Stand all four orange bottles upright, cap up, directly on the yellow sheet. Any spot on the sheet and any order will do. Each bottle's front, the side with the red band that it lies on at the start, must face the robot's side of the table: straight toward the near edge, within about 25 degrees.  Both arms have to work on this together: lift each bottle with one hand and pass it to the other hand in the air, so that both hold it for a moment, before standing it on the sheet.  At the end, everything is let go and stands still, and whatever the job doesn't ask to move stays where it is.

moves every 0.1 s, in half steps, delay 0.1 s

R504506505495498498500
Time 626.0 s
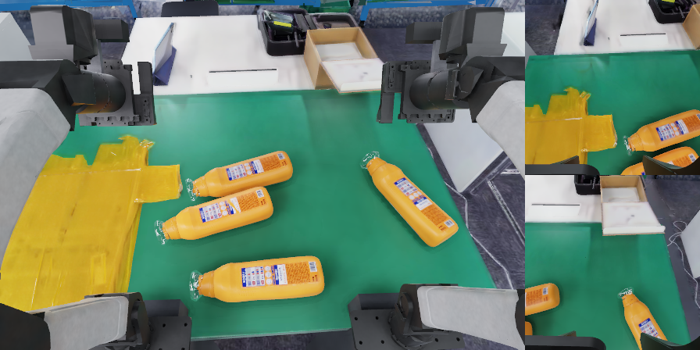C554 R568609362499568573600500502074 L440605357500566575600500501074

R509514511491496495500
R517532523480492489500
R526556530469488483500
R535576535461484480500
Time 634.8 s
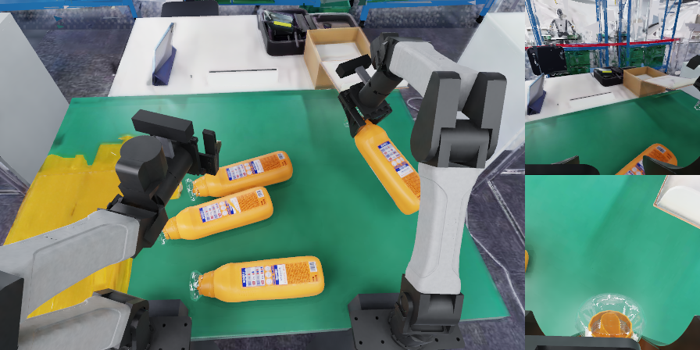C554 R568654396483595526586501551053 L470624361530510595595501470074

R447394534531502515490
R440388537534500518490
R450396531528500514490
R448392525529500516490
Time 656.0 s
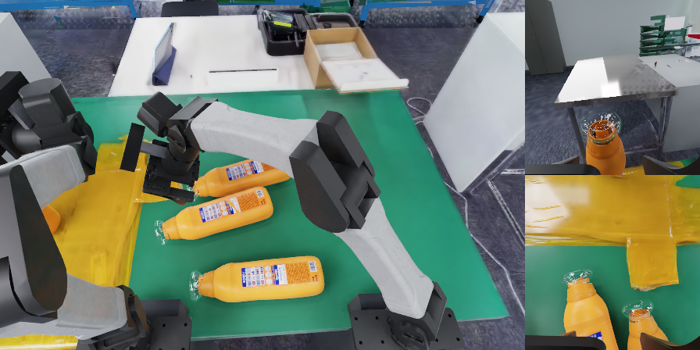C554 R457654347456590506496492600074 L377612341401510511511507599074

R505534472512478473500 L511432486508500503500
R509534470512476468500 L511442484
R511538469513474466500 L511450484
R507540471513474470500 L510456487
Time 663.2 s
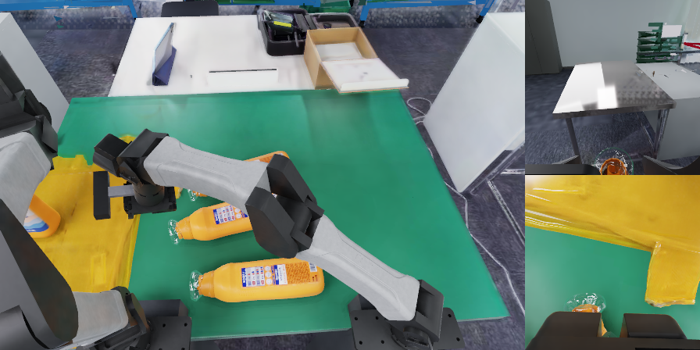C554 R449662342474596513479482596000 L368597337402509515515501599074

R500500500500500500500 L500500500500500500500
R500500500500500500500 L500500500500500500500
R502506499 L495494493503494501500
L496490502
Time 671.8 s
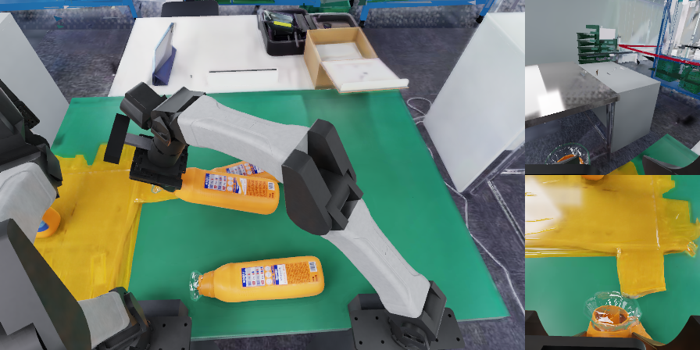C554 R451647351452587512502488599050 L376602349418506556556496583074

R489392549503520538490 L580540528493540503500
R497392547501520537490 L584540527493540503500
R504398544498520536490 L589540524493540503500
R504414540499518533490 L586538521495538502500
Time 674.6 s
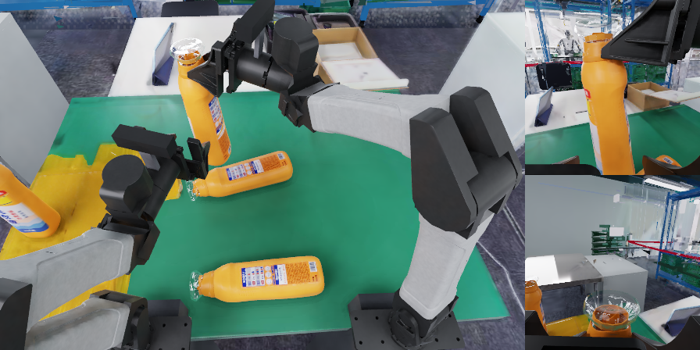C554 R468594380408492539539501592049 L465621359529497596596501471074

R518492496501500508490 L508534503492500506500
R516490497501500508490 L503530507493498505500
R517488499501502508490 L503514512
R515488500501502508490 L503504512
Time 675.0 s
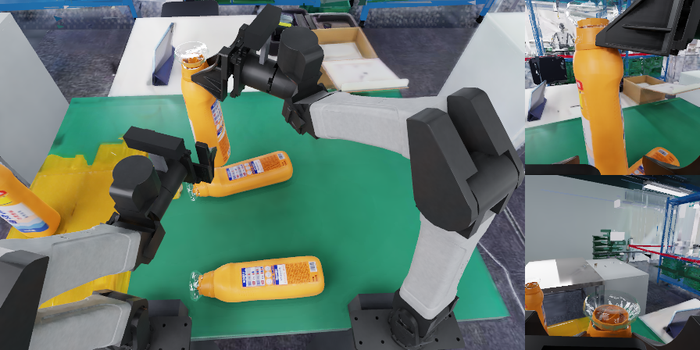C554 R469595379408489538538502593049 L467626360531501595595500469074

R512490501502502505490 L504500514
R509494505 L504500514
R507496506502502505490 L504500514
R507498506 L501500508
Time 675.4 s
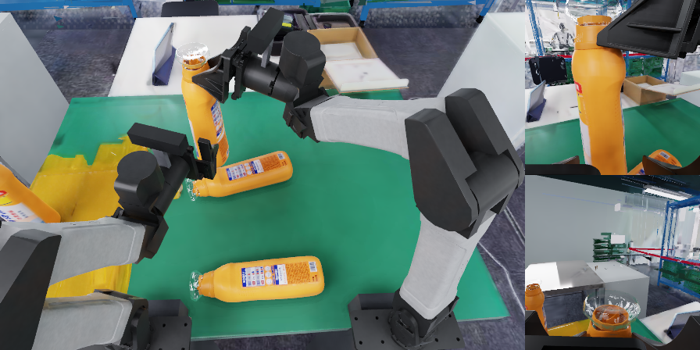C554 R470595379408486537537501593049 L468626362531501595595500469074

R508502508
R506506508
R506504508
R506504508
R506504508
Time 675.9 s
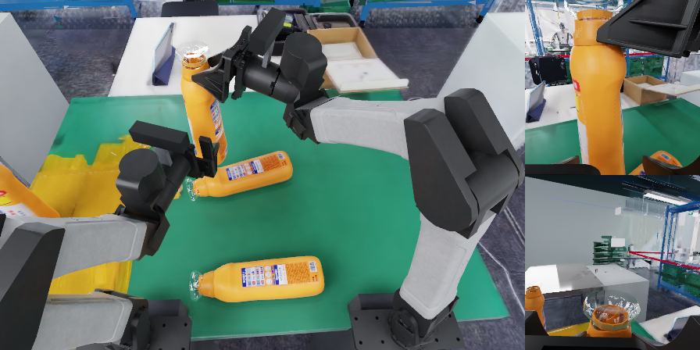C554 R470594378408484537537501593049 L468626363530501595595501469074

R506504508
R506504508
R505504507
R502506505
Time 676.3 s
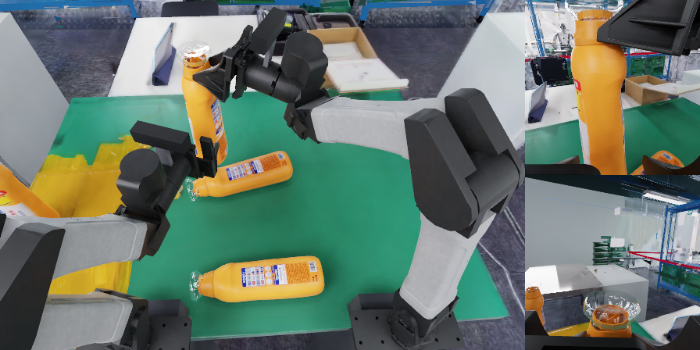C554 R470594379409484537538502593049 L468626363530501595595502470074

R500506504
R499506503
R499506503
R499506503
R499506503
R499506503
R499506503
R499506503
R499506503
R499506503
R499506503
R499506503
R499506503
R499506503
R499506503
R499504503
hold
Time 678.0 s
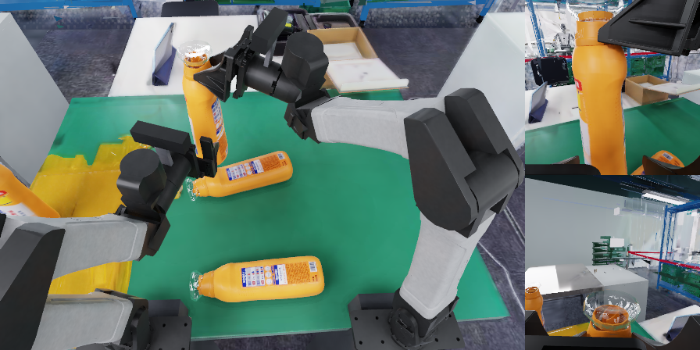C554 R471594379409484538538502593049 L468626363530501595595502470074

hold
L490504513497498499500
L481508526497494497500
L480510544497492497500
L478510555497490497500
L489506559498494496500
L495502559498494496500
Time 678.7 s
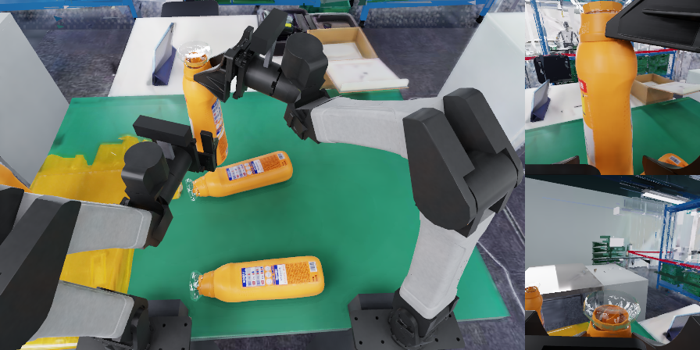C554 R470595379409484538538502592049 L467628369528502596596502472074

L498502555
L499500553
L498502545
L498504540
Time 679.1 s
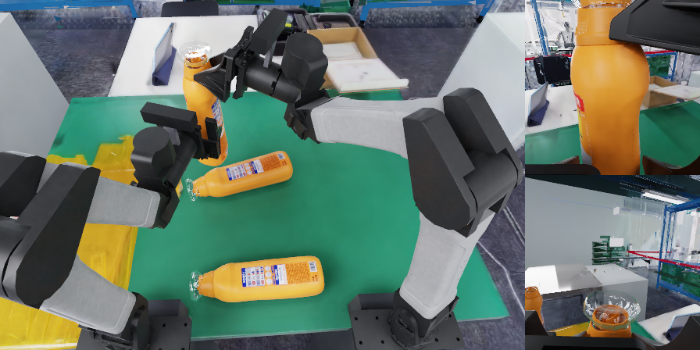C554 R470595379409484538538502592049 L469627376527502596596502473074

L494508527497496497460
L492508517497496497460
L490508513497496497460
L490508511497496499460
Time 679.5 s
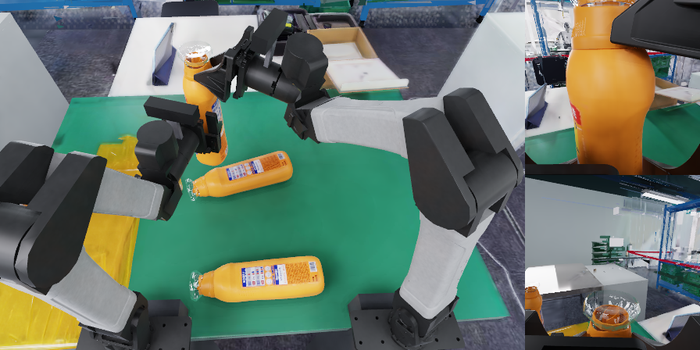C554 R471595379409484538538502592049 L469627379527501596596501473062

L490508511497496499460
L490508511497496499460
L490508511
L490508511
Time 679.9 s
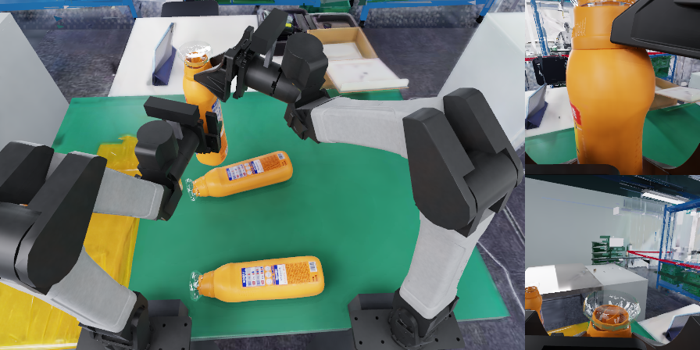C554 R471595380409484538538502592049 L469627379528502596596501472062

L490508511
L489506509
R499498498500500500525 L489506509
R499498498500500500525 L489506509
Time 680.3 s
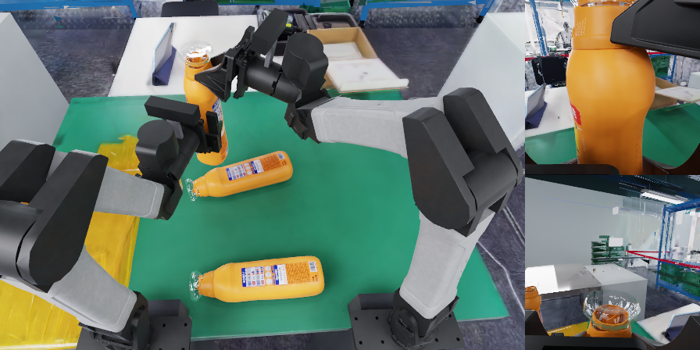C554 R471595380409484539539502592049 L470627380528502596596501472061

R502498499500500500524 L489506509
L491504508
L491500508
L490500507
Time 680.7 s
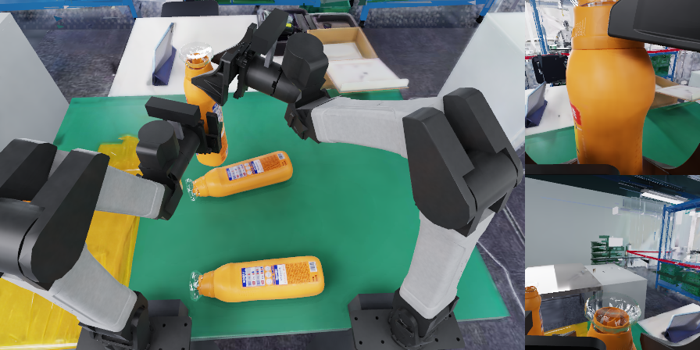C554 R471595380409484539539502592074 L469628380527503596596501473061

L490498507
R518500490 L475498518
R534504483 L459498527499492498490
R557514471499498498500 L436498539501486497490
R577512462499498498500 L427498543501482497490
R574500459 L432498539501482497490
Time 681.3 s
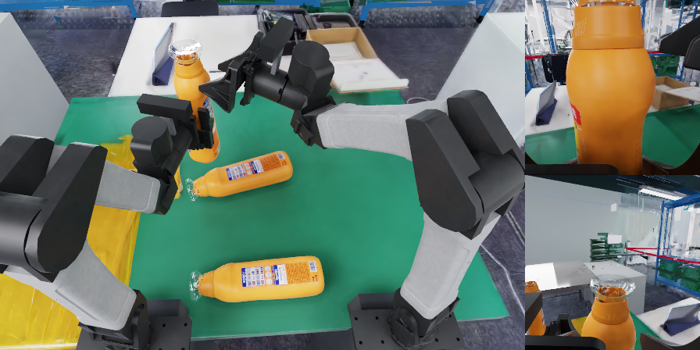C554 R476599379409487540540504592074 L462628383521503598598501479061

R538514457495492493500 L427492538501478497490
R504538455486490484500 L421492539502474499490
R484560454481488478500 L411494541502470499490
R477566453485488476500 L403500538501464497490
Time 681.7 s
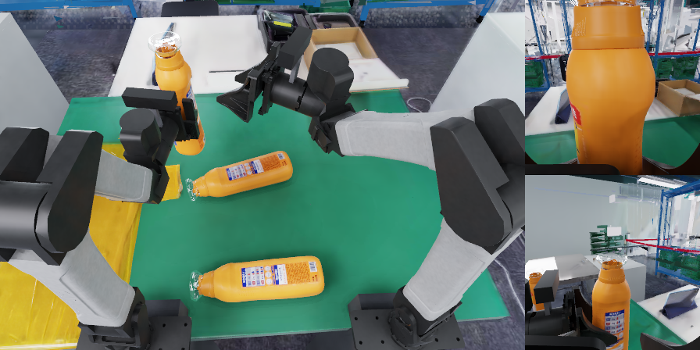C554 R483607374409497540540510591074 L450628390509502600600501491061

R468562446490486476500 L399502533499460498490
R469556450492486477500 L404502529501462497490
R470558452493486475500 L402500526502460499490
R471560454492488473500 L400502520502460499490
